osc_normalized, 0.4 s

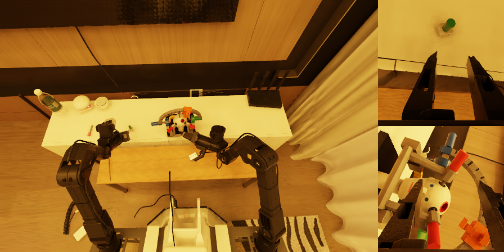R 403 8 155, 44 88 -20, -12 28 95, 59. L 445 323 91, 68 -10 -73, 11 -96 24, 30. Camera 34 -14 982, 45 0 -89, -1 -100 0

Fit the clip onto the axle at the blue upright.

[0.000, 0.000, 0.000, 0.000, 0.000, 0.000, -0.19, 0.030, 0.030, -0.011, 0.093, -0.234, -0.346, 0.41]
